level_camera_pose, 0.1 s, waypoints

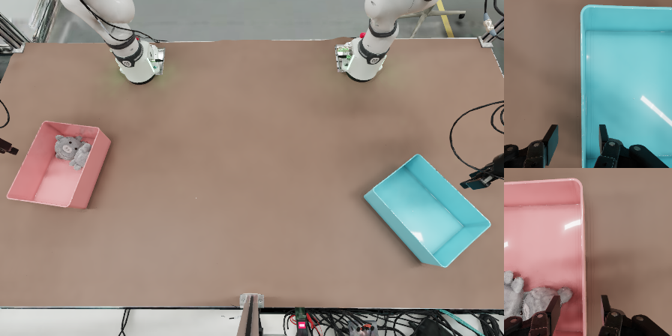R -888 770 347, 9 100 -1, -99 9 15, 46. L 698 768 225, -5 100 -3, -82 -6 -57, 46. Camera 936, -2 94 34, 100 2 0
R278692337509600499401509515046 L675692306495600497418494443046

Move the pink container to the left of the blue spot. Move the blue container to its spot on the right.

R279697337509600499402509515046 L675697306495600496419493442046
